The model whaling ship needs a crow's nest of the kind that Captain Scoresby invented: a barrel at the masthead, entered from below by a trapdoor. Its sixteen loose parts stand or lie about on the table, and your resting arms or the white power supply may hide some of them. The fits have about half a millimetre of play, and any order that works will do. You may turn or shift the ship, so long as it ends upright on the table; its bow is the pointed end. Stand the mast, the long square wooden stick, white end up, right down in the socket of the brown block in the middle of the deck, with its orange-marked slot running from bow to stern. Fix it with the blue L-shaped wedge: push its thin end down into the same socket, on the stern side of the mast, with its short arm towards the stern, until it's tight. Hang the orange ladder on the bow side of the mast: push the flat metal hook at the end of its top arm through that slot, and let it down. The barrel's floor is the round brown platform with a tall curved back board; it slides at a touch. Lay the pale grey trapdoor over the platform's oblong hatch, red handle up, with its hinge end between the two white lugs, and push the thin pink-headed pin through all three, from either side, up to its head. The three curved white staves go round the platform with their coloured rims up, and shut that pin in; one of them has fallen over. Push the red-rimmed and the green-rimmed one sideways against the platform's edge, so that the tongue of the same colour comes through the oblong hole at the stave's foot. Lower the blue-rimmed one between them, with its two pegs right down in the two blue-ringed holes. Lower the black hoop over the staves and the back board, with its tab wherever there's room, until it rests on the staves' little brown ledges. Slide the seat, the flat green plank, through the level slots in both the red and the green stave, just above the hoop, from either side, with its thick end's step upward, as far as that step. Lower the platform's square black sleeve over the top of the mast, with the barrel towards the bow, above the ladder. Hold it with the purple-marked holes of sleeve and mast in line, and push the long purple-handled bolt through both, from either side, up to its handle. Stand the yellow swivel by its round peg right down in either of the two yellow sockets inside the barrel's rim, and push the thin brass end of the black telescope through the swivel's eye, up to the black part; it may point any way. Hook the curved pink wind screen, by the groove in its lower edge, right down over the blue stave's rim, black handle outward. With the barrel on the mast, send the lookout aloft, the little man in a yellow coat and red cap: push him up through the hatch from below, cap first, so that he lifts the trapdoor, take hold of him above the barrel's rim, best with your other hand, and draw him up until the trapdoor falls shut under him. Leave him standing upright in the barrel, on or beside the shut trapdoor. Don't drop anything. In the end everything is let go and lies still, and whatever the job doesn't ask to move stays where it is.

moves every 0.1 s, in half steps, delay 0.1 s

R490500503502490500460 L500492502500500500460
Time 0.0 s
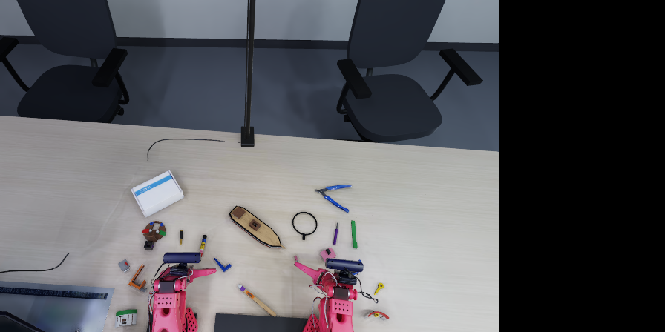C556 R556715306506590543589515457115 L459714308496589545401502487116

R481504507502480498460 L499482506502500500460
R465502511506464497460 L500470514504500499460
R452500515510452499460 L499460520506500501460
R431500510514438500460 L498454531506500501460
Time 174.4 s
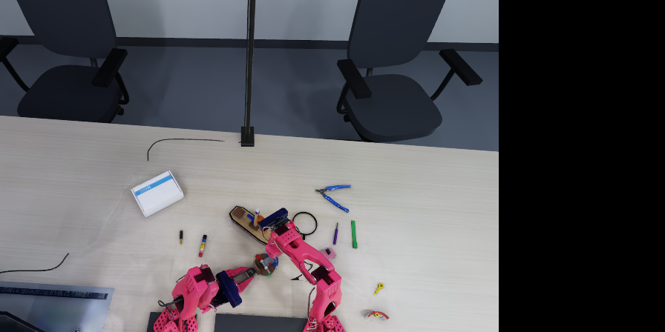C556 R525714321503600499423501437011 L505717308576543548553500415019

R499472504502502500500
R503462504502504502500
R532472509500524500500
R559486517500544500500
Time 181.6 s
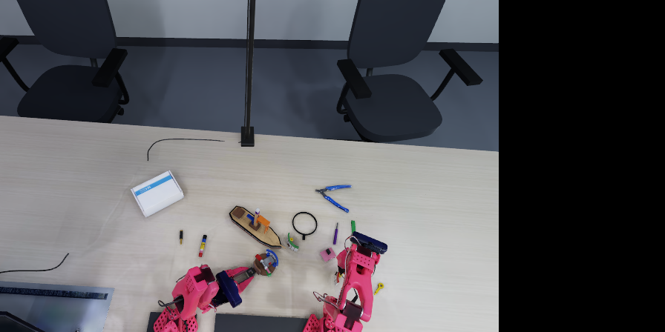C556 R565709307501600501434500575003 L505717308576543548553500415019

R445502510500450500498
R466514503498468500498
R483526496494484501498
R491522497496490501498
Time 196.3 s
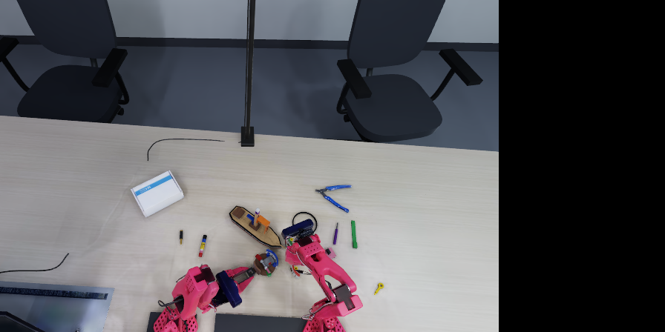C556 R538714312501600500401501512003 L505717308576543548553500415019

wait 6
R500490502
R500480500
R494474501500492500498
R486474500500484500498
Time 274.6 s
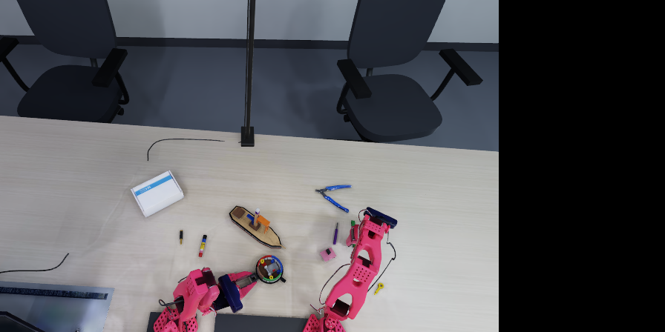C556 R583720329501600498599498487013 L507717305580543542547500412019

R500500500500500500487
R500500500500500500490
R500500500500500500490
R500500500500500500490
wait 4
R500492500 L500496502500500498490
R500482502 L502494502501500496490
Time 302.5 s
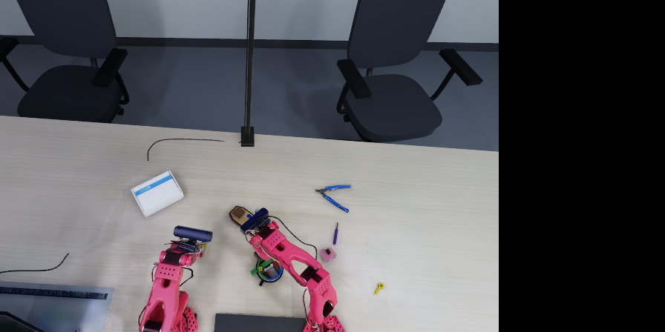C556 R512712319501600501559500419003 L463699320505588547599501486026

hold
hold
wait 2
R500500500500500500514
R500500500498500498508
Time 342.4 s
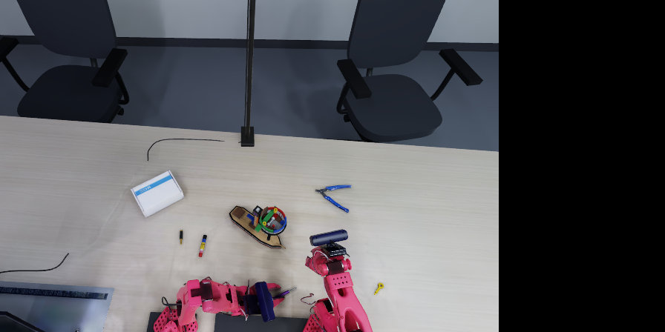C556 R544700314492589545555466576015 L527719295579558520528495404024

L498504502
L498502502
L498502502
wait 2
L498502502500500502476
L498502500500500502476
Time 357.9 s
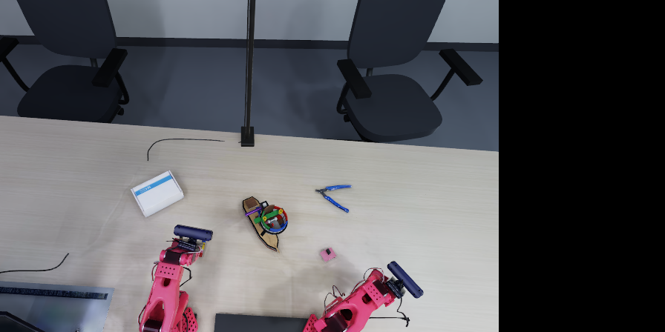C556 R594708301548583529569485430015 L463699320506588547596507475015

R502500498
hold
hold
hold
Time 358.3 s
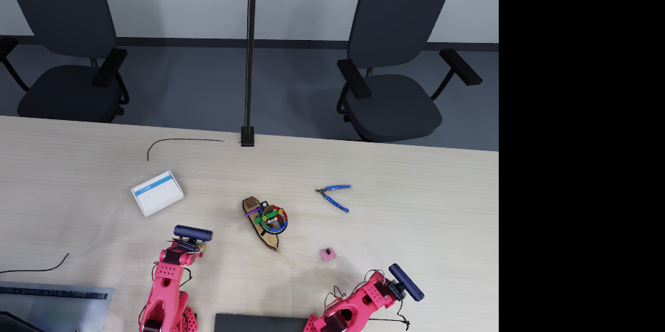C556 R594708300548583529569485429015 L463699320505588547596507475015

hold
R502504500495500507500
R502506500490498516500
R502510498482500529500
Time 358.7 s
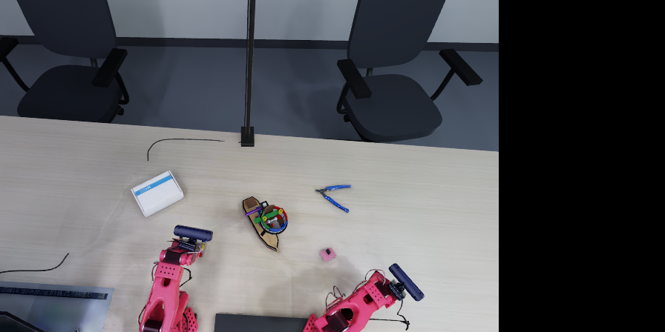C556 R594709300544586526569486429015 L463699320505588546597507475015

R501518496474500542500
R504516497474500542500
R504514497476500540500
R504514497479500534500
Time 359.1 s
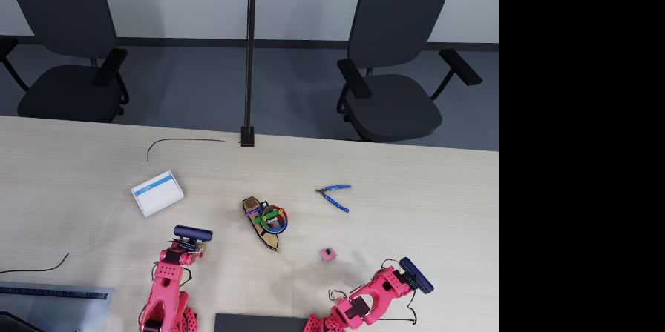C556 R594713299514599508571495430015 L463699320505588546597507475015

R504512497484500527500
R504512499490498516500
R504514501495498507500
R500518500
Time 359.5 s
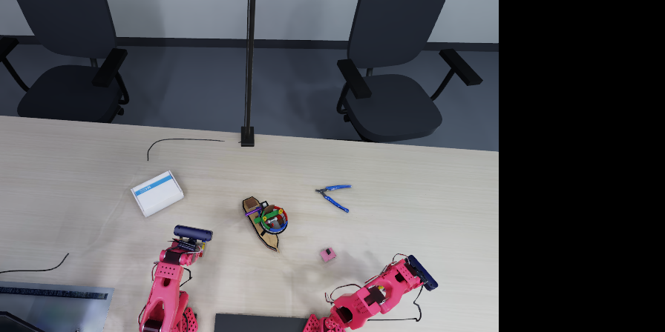C556 R594716299501600499571499429015 L463699320505588546597507475015

R498520498498498502500
R498518498
R498514498
R499506504500498498500
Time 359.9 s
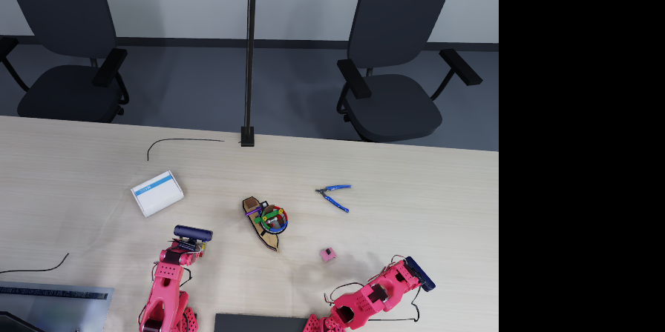C556 R594719299500600499571499429015 L463699320505588546597507475015

R497500509502498498500
R495498509
R493500505
R493502505
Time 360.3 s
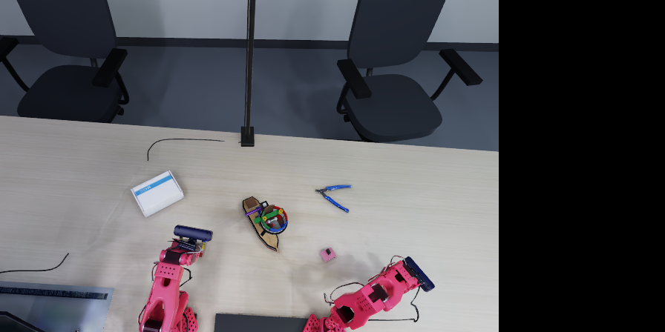C556 R594720299501600499571499429015 L463699320505588546597507475015

R497502505
R496502503
R497500505
R497500505
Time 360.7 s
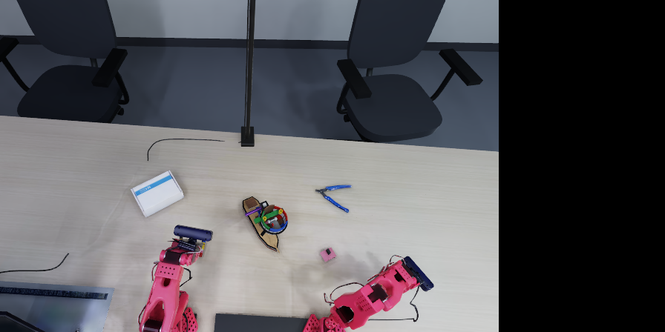C556 R594720300501600499571499430015 L463699320505588546597507475015

hold
hold
R500500502500500500485
R500500500500500500485
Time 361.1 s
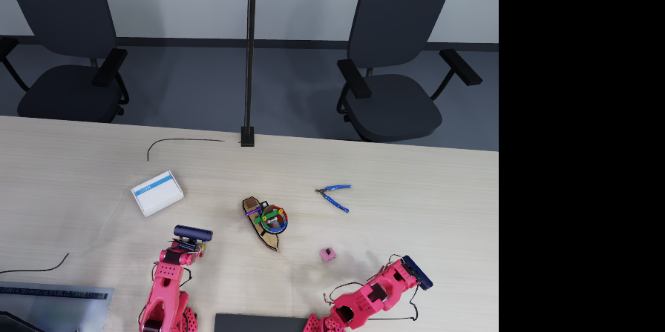C556 R594720300501600499571499430006 L463699320505588546597507475015

R500500500500500500494
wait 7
R502490500
R502482500
R493472505502496498496
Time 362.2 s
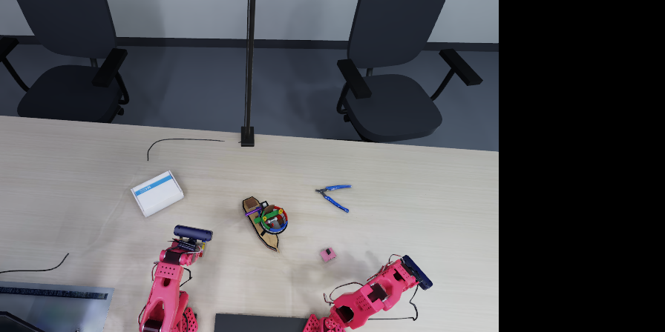C556 R593719300499600498571499430005 L463699320505588546597507475015

R490462512505492493496
R470464529512478484496
R456464543520468475496
R440470543526460474496
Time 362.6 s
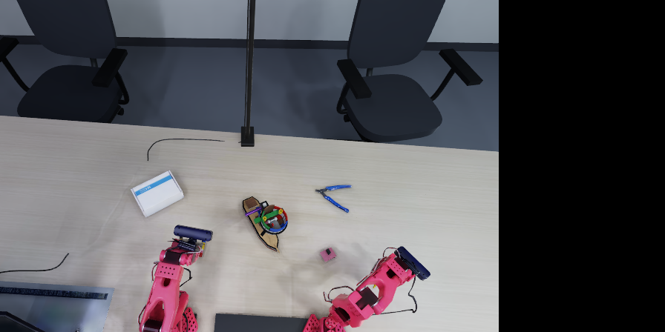C556 R588711306511599509581496442005 L463699320505588546597507475015

R434474542532458473496
R426478543537454476496
R422480546543450479496
R414476547548448483496
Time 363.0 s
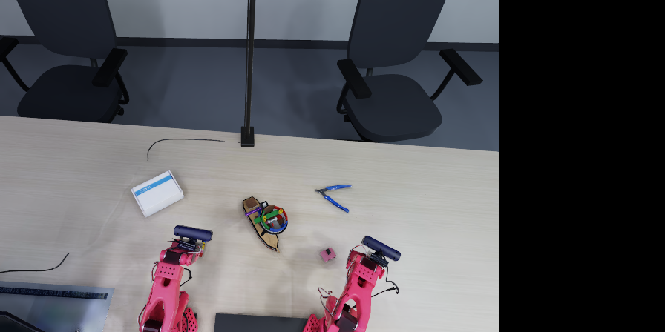C556 R572705316521588543595491471005 L463699320505588546597507475015

R406472548551444488496
R397466540554444496496
R389460531555442502496
R384456511554440510496
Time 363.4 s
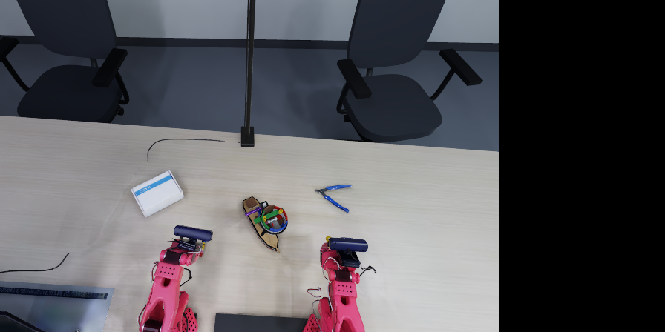C556 R550697326497561579599491510005 L463699320505588546597507475015

R382454495551440517496
R387454474548440523496
R391452458545440528496
R406454449539446531496
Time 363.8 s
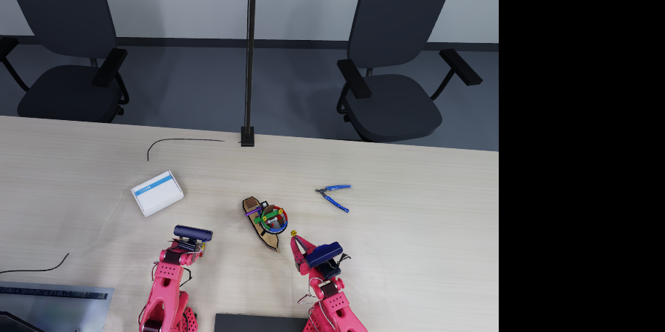C556 R525687321452525584586495551005 L463699320505588546597507475015

R421456443531450532496
R441464454522462525496
R453472469513472518496
R464486491506484511496
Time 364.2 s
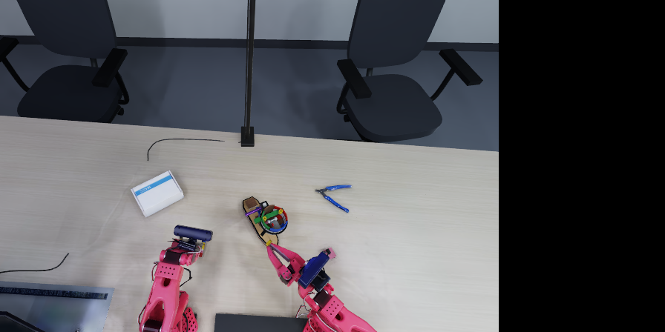C556 R511679311426498567567499574005 L463699320505588546597507475015

R473492506503494508496
R474498516503498506496
R473504522
R473512524
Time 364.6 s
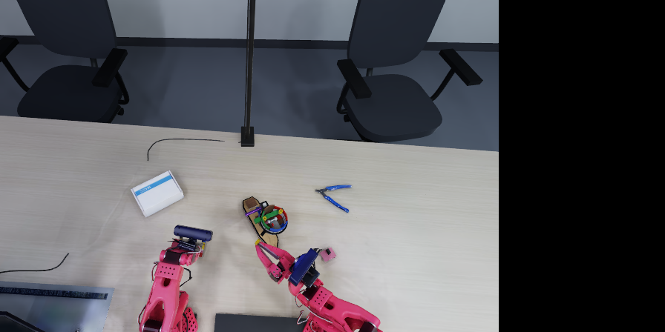C556 R505679314424495565565500576005 L463699320505588546597507475015

R475518524
R479528521503500504496
R481532519
R486532514
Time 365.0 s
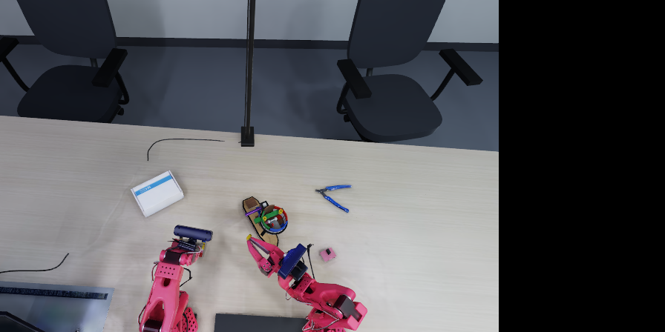C556 R500686318425494565566500575005 L463699320505588546597507475015

R489528510
R495520507502500502496
R497512505
R496504503
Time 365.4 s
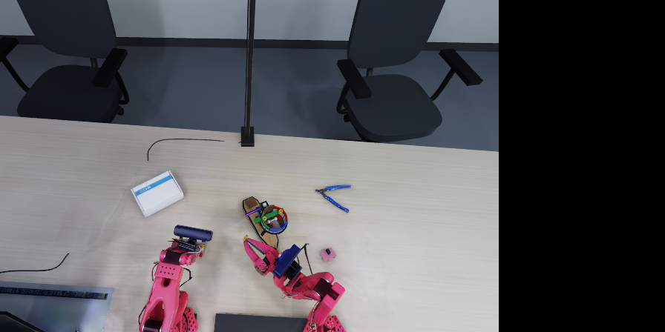C556 R499691320425493566566500575005 L463699320505588546597507475015

hold
R498496502
hold
hold
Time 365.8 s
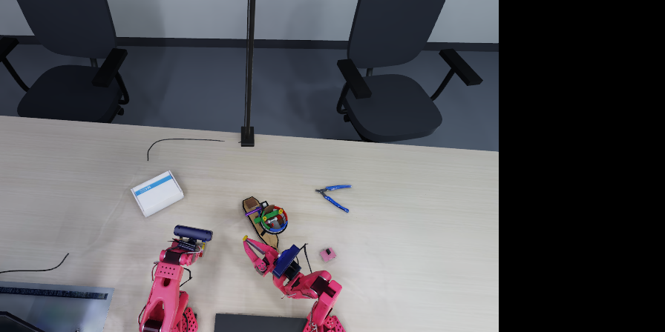C556 R499691320425493566566500575005 L463699320505588546597507475015

hold
hold
hold
L501502504501510506500
L499504508501518510500
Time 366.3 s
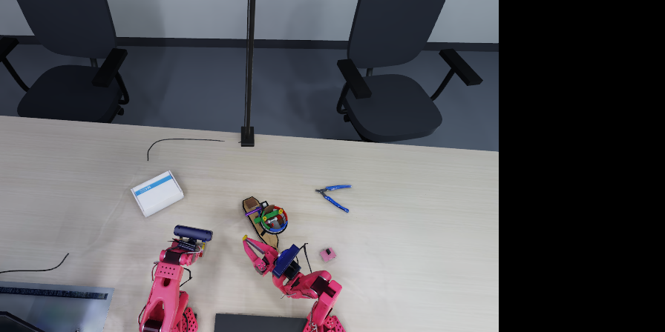C556 R499691320425492566566500575005 L463699320505588546596508474015

L498506510503534520500
L496508513506546525500
L494512515505556534500
L492514517504566540500
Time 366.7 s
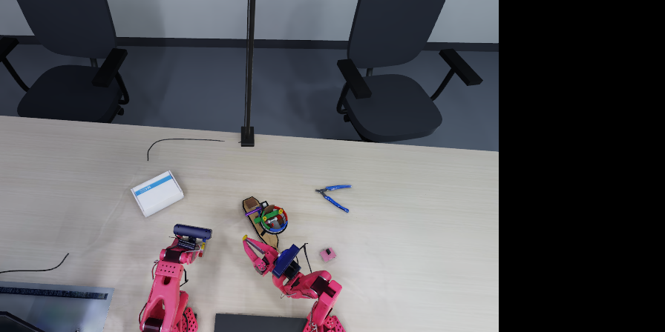C556 R499691320425492566566500575005 L463700323504587548579526445015

L492516517504570542500
L492516517505570544500
L492516515505570544500
L492516513503570546500
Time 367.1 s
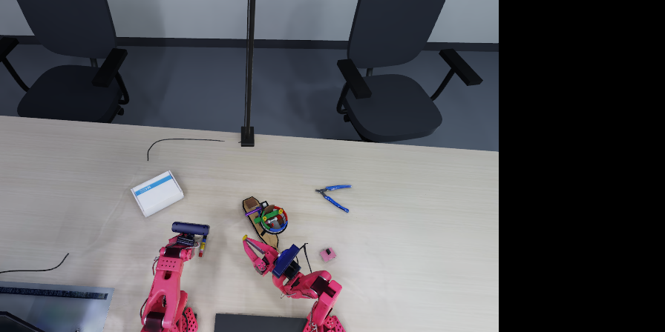C556 R499691320425492566566500575005 L461703327502586551521550416015

L492518511503570546500
L491518509503570546500
L489518508501568546500
L489518508501568546500
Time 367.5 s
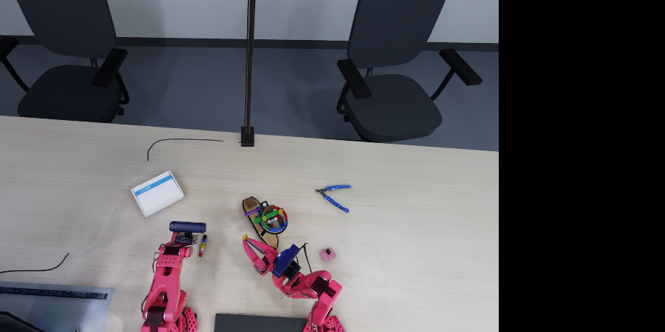C556 R499691320425492566566500575005 L459705329499585553466550420015

L491518507501568548500
L489520506499568549500
L488520502499566549500
L488520500497564547500
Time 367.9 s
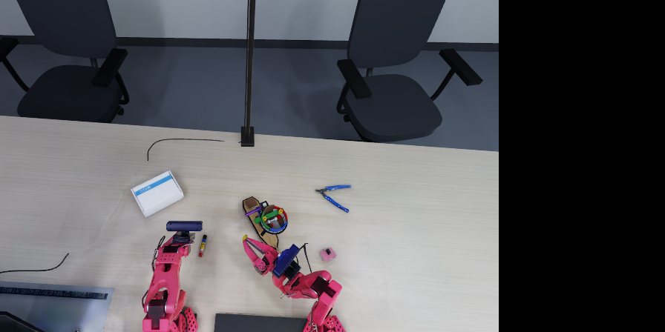C556 R499691320425492566566500575005 L457709331496583556417528452015

L490516501498554541500
L490514501499546535500
L494512499498532525500
L495508497496520515500
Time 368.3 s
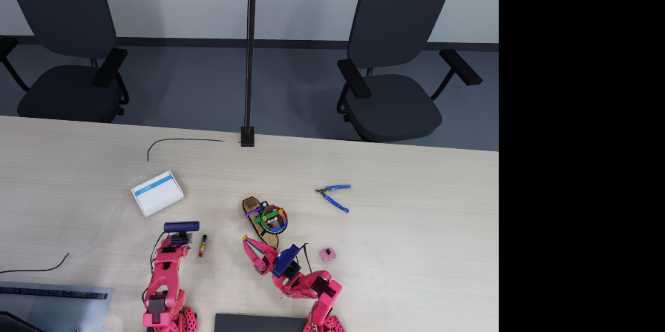C556 R499691320425492566566500575005 L456711331494582557402504483015

L498506498499510508500
L500504498
hold
hold
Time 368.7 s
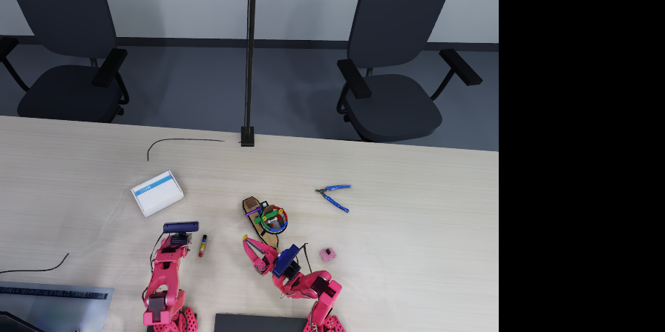C556 R499691320425492566566500575005 L455712331494582557401501487015

hold
L498502502490504501508
L497500507484502500508
L496498513471502498505
L496502515461502498500
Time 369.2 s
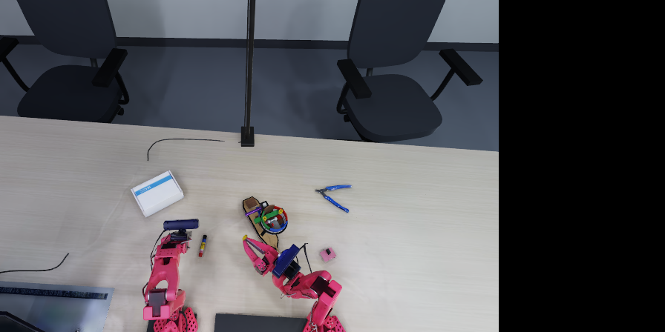C556 R499691320425492566566500575005 L455713331494590544401500488022

L495500519461502498500
L495500519461502498500
L495498519467502497500
L494500515471502496500
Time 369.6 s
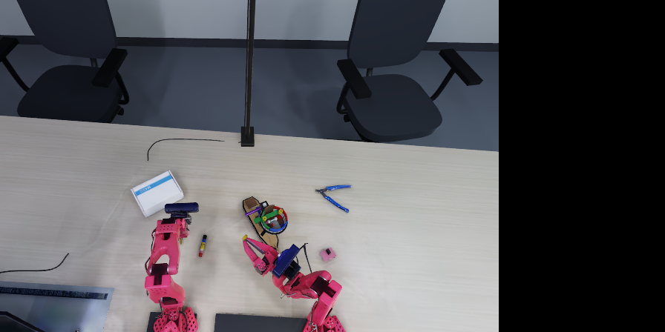C556 R499691320425492566566500575005 L454714334497599515401499489022

L496500513477502497500
L498500510484502498500
L497504507490502499500
L499510504494500499500
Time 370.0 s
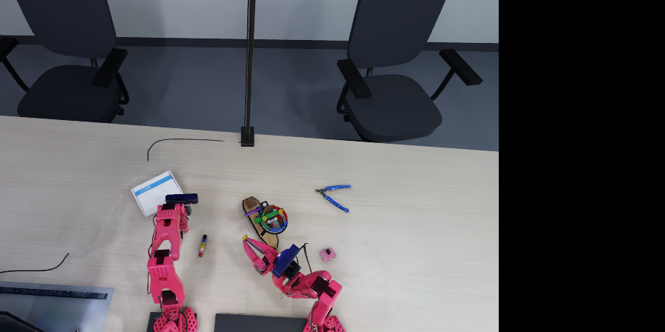C556 R499691320425492566566500575005 L454715336499600501400499490022

L498516502
L498522500
L498518500
L500516498
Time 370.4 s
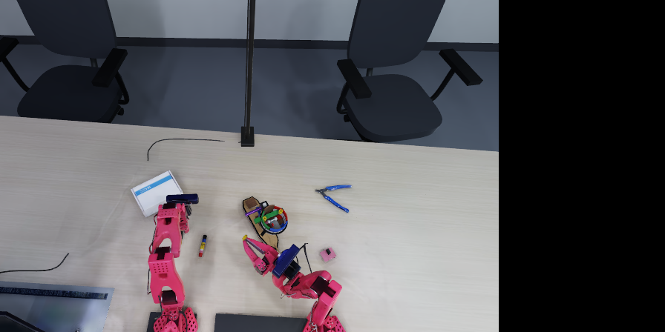C556 R499691320425492566566500575005 L454718336499600499400499490022

L504510499
L510506499
L510504501
L508502501
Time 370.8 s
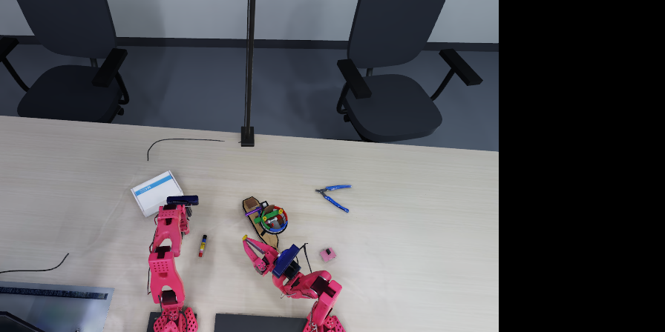C556 R499691320425492566566500575005 L454719336499600499400499491022

L508502499
L504502499
hold
hold
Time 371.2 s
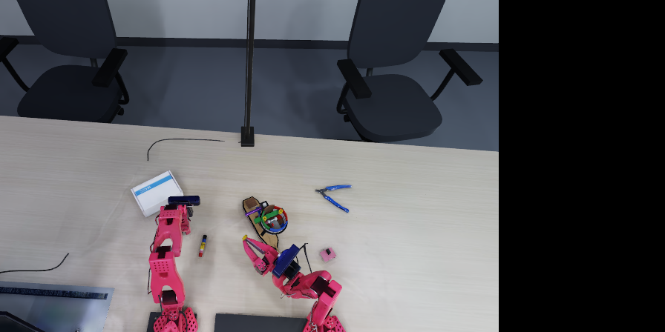C556 R499691320425492566566500575005 L454719336499600499400499490022

hold
hold
hold
L502500500500502500478
L502500500500502500478
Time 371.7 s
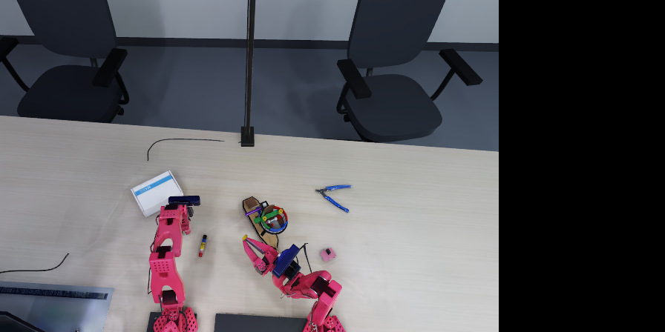C556 R499691320425492566566500575005 L455720336499600499400499491011

L500500500500500500489
L500500500500500500493
L500500500500500500493
L500500500500500500493
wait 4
L498488502
L499474506504500499493
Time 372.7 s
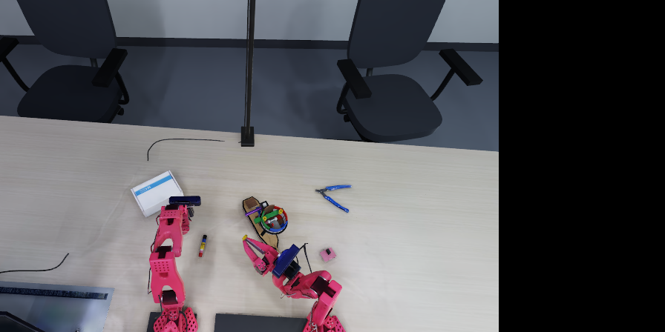C556 R499691320425492566566500575005 L455720336499600499400499491008

L507464509510496501493
L516458510516490502493
L539452518536476497493
L558448526553464490493
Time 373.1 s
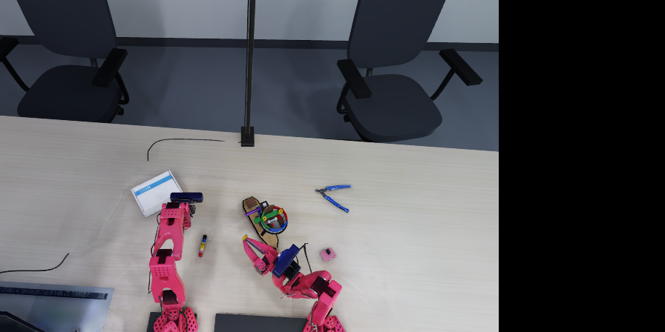C556 R499691320425492566566500575005 L461710339499598518403504477008

L571444518559462477493
L574440505557462463493
L574440493553466452493
L570442483548472442493
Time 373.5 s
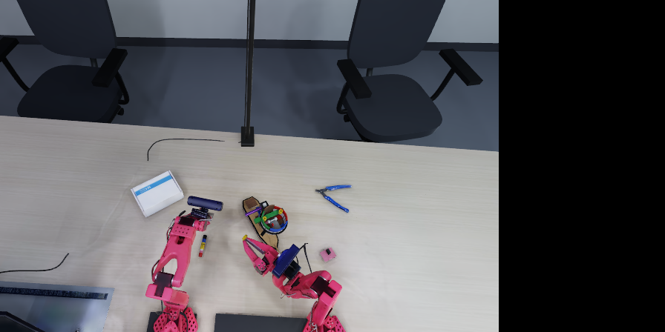C556 R499691320425492566566500575005 L477697340516579559420545461008

L561448475538480440493
L552454470529486439493
L542462469522490444493
L534468471516496447493
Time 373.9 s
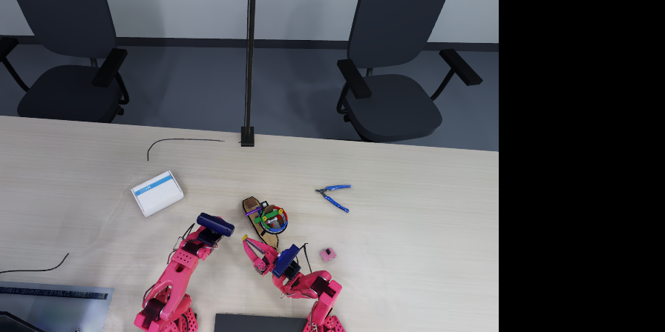C556 R499691320425492566566500575005 L487688335535555575449579466008

L528478474511500462493
L525488476504506475493
L520494483502506486493
L516498487501506494493
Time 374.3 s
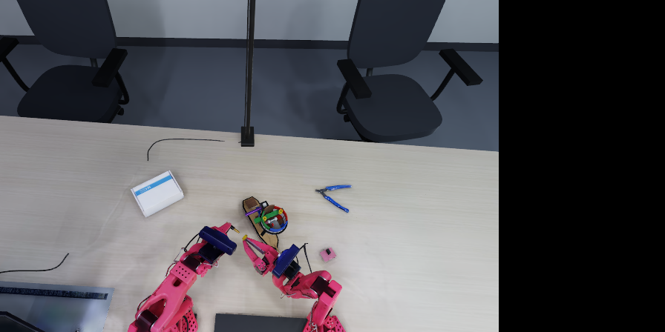C556 R499691320425492566566500575005 L492686330547544576466589470008

L509496493
L502496498
hold
hold
